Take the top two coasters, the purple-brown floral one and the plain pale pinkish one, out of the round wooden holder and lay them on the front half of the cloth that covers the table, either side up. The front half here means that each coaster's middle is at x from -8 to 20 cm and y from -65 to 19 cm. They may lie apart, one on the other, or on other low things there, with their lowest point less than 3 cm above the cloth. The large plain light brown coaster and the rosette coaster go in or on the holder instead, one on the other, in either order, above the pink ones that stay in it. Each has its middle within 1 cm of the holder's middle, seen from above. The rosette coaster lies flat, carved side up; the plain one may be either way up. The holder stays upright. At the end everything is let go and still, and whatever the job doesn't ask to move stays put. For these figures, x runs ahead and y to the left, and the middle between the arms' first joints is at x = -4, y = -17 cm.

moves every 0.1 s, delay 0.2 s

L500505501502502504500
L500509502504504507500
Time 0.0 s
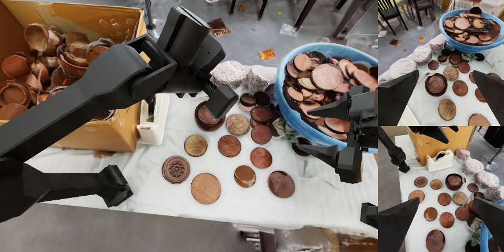C563 R561594295431563536546499589087 L517593327562563547561500421087

L501520504509509514500
L501527507512513520500
L501533508515516525500
L501534508516517526500
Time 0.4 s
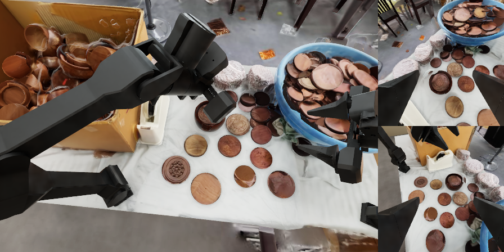C563 R561594295431563536546499589087 L517597327558566547556509417087

L501535508516517526500
L501535509515516526500
L501535509515516526500
L501534509516517526500
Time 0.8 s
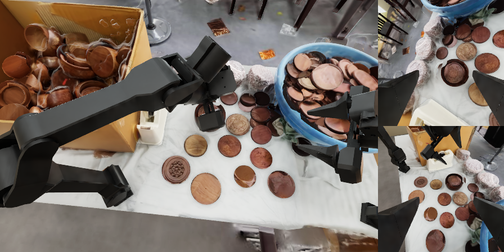C563 R561594295431563536546499589087 L517613331543576549521545413087

L501534508515515524500
L501532508513514522500
L501534505508508513500
L501536503504504506500
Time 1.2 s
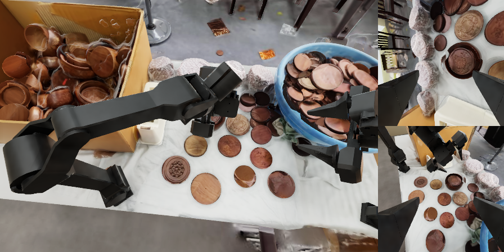C563 R561594295431563536546499589087 L517625333529578556486561422087

L501529501
L500520501
L500509500
L500502500
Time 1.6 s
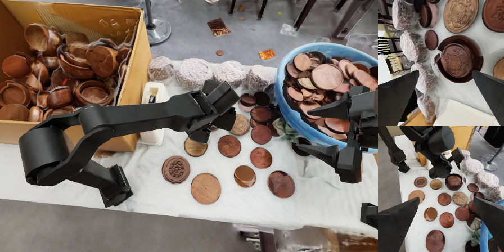C563 R561594295431563536546499589087 L517640335524577559472564428087

hold
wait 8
L500509503500498500500
L501517505500497500500
L500519503
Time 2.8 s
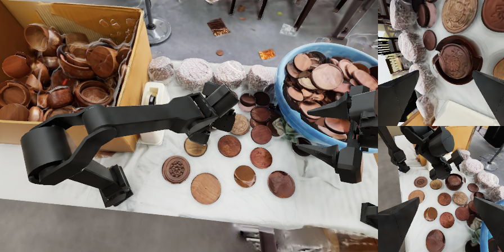C563 R561594295431563536546500589087 L517641335524577559472564429087

L500516501
L500514500
L500513500
L500509500
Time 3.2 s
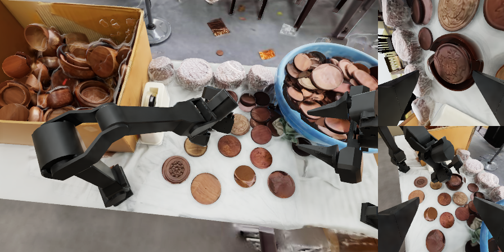C563 R561594295431563536546500589087 L517648336523577560474564428087

L500506500
L501503503
L502502505
L503500508
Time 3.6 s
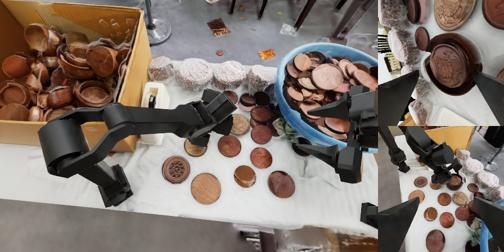C563 R561594295431563536546500589087 L517651336523577560474564428087

L503500508
L502501506
L501501504
L501499501
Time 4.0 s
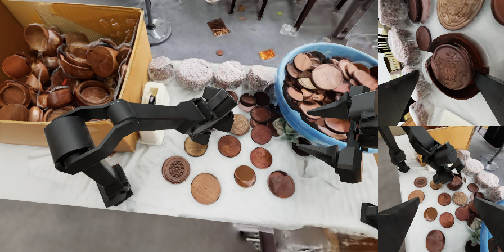C563 R561594295431563536546500589087 L518651339523577560474564428087

L501497501
L500493501
L501489500
L501486500
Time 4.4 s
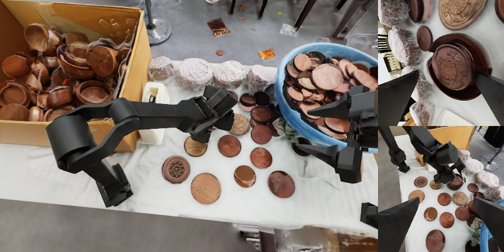C563 R561594295431563536546500589087 L519650340523577560474564428087

L501485501
L500487502
L500490502
L501494503
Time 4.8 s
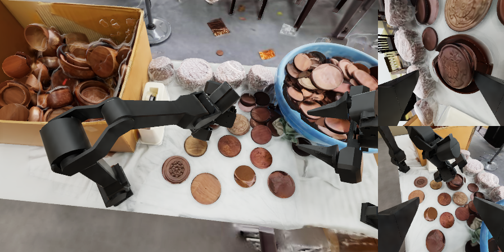C563 R561594295431563536546500589087 L519645340523577560474564428087

L503495504
L503501506
L503505506
L501507503500500500482
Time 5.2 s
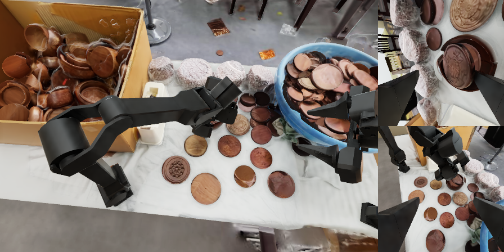C563 R561594295431563536546500589087 L519643341523577560474564428087

L500506499500500500482
L499505498500500500475
L499502498500500500490
L499500497500500500472
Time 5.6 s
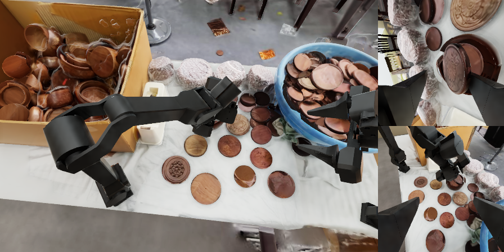C563 R561594295431563536546500589087 L520645343523577560474564428060

L498499496500500500492
L498501496500500500473
L498503495500500500491
L499501497500500500476
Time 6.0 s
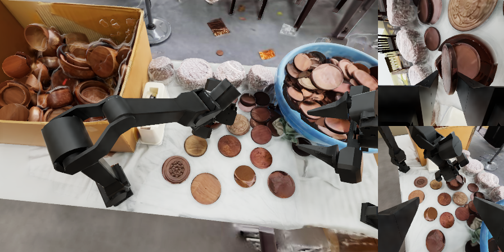C563 R561594295431563536546500589087 L519645341523577560474564428024

L500497499500500500491
L500492500500500500492
L499490500499500500494
L500485502499500500494
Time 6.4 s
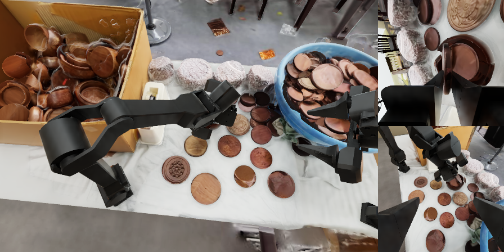C563 R561594295431563536546500589087 L519645340523576560474564428007

L501481503500500500494
L502481503
L502484504
L501491503
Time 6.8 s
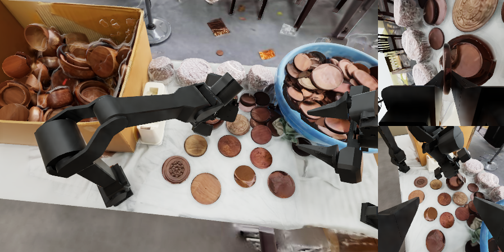C563 R561594295431563536546500589087 L519639341523577560474564427007

L500497501
hold
hold
L503500495501505499494
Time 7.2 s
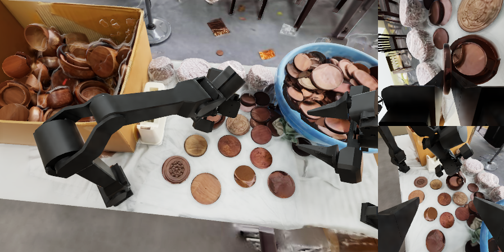C563 R561594295431563536546500589087 L520635342523577560474564428007

L504501491502509499494
L508501482503519497494
L512501475504526496494
L515501469506531496494
L515501467506533495494
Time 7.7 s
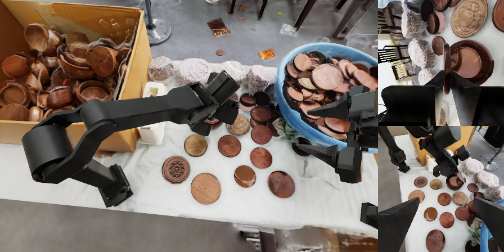C563 R561594295431563536546500589087 L522636337535574557464567435007

L514502467506532495494
L514503467506530496494
L514514468504521497494
L514525468502514498494
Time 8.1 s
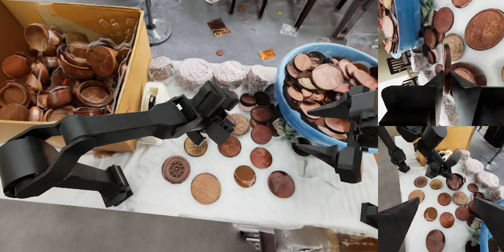C563 R561594295431563536546500589087 L528636325562568540445574461007

L512531473501506499494
L509530478
L505524487
L503517494
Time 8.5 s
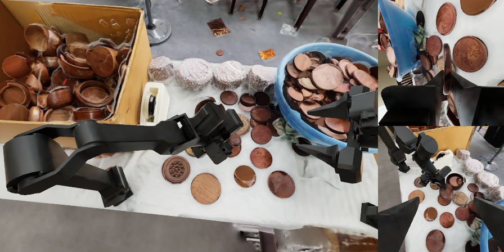C563 R561594295431563536546500589087 L533646313570565530441576473007

L501508499500500500514
L500503500500500500512
L499503500499500502520
L498506499498500503505
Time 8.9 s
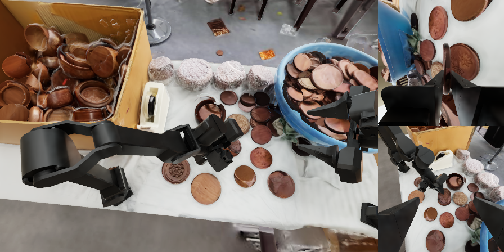C563 R561594295431563536546500589087 L534651310570565531441576473015

L495509498497500506510
L493511497496500508505
L492513496496500509508
L491514496496500509500
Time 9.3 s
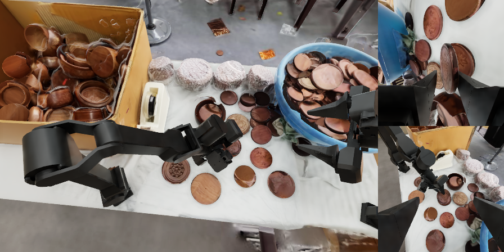C563 R561594295431563536546500589087 L533653310567568529438573472029

L493511497496500508507
L493511497497499508500
L494506498498500506507
L495502498498500505500
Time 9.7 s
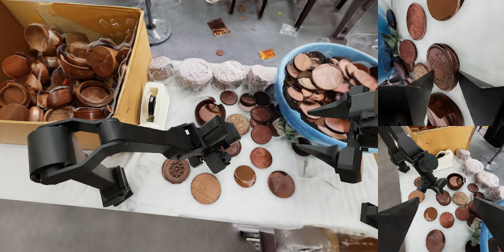C563 R561594295431563536546500589087 L529659308557578525429562468039

L496497499498500505511
L498493498498500504509
L499495499499500502505
L499498500
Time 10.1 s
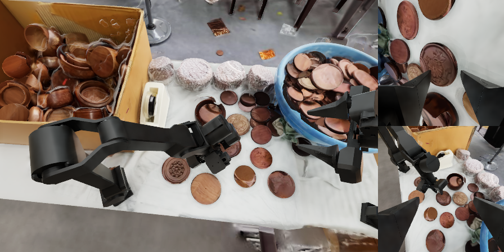C563 R561594295431563536546500589087 L527660308551583523425556466048

hold
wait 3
L500492501500500500506
L499485503500500500506
L499474507499498501514
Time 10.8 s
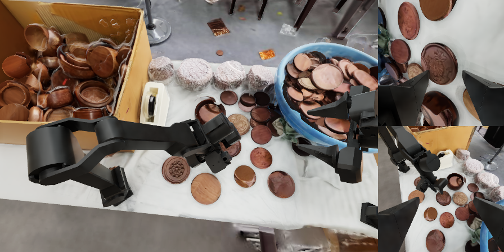C563 R561594295431563536546500589087 L527658308550584522424555465053

L497469510498497501510
L496475516496490504511
L494486520493485506500
L493494527490478509507
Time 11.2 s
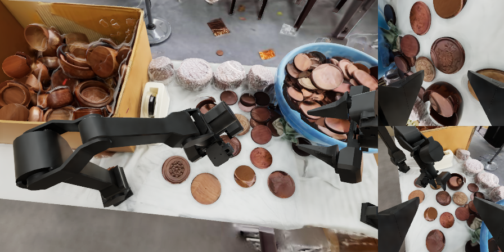C563 R561594295431563536546500589087 L526648311548585522424553461071

L491498531488473511500
L491498532487471512507
L491498533487471512505
L492498529488474510507
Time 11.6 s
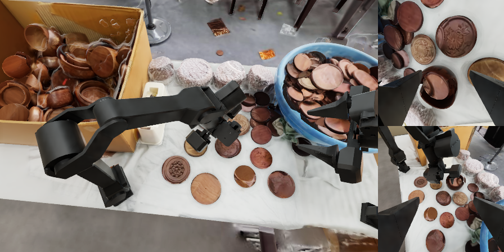C563 R561594295431563536546500589087 L523645321529593522435536433078

L492498527489476509500
L494502523492482507500
L495506520495488505500
L496508516498495503500
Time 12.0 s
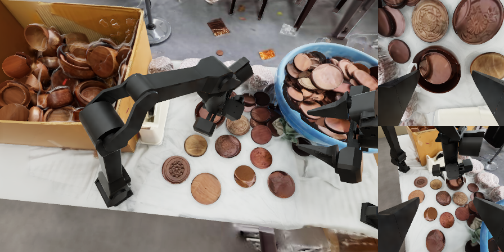C563 R561594295431563536546500589087 L521645332511598515457518412085

L497509513
L498506506
L500502502
hold
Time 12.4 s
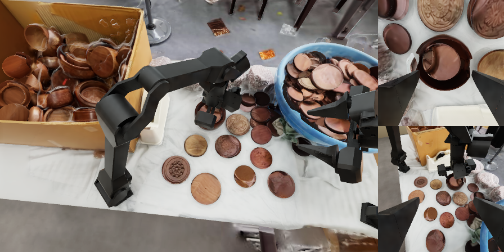C563 R561594295431563536546500589087 L519648338504599511466512407085

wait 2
L501502502500499500500
L501505506500498500500
L501507506
L501507504500498500500
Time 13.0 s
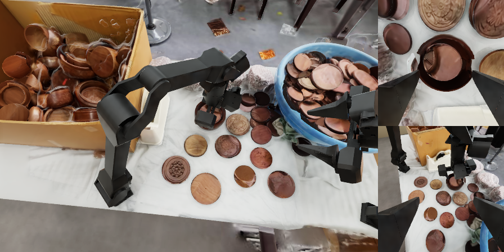C563 R561594295431563536546500589087 L519649339504599511466512407085

L501510501
L500514500
L499514500
L500511500
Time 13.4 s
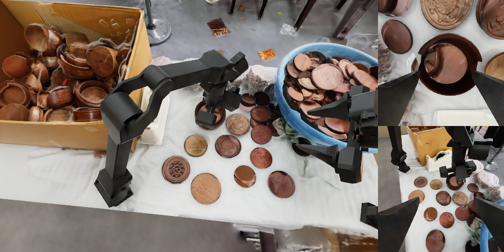C563 R561594295431563536546500589087 L519652341504599512468512406085

L501507503
L501505504
L501503504498500501500
L501503502496500501500
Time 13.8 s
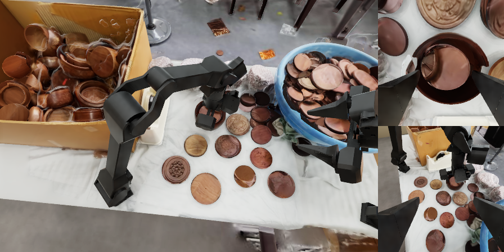C563 R561594295431563536546500589087 L519656341504599511468512406085

L500503502493501502500
L500504500491501503500
L500502500494500502500
L499503499496500502500
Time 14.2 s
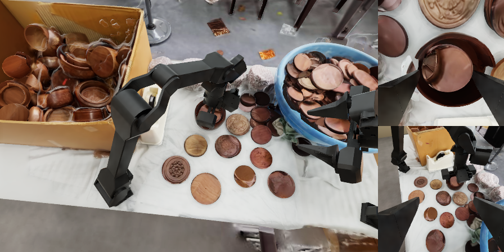C563 R561594295431563536546500589087 L520657342502600505468506406085

L499504499498500501486
L499503499499500501486
L500502499499500501490
L500501500499500500492
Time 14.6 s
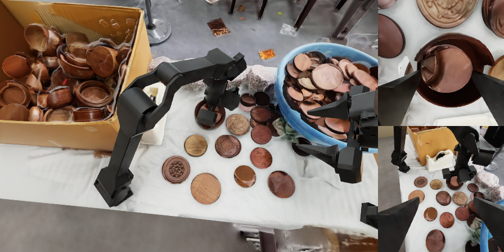C563 R561594295431563536546500589087 L520657342500600501468501405080

L500501500500500500492
L499502499500500500492
hold
hold
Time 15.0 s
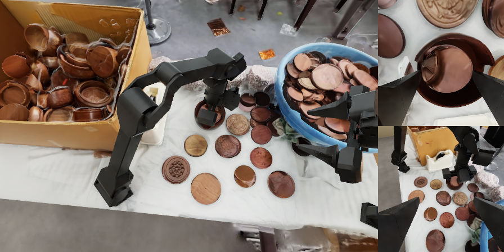C563 R561594295431563536546500589087 L520657342500600501468501405079

L500499500
L499497499
L500490500
L500485500
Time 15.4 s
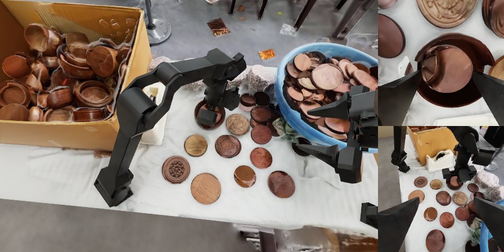C563 R561594295431563536546500589087 L520657342501600501468501405079

L501480500
L500479500
L500482500
L501486501
